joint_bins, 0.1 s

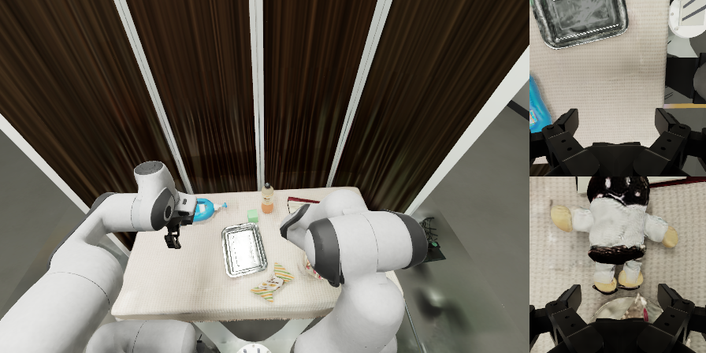R joints 14 6 -8 -157 40 180 -84, 451 -268 78, 30 2 -96, 8 -100 0, 85. L joints 1 -40 -1 -153 -1 112 45, 330 247 300, -1 -1 -100, -100 -1 1, 85. Camera -116 -49 1058, 70 0 -72, 0 -100 0

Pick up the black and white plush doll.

116 133 141 132 139 132 117 254 128 128 128 128 128 128 128 255
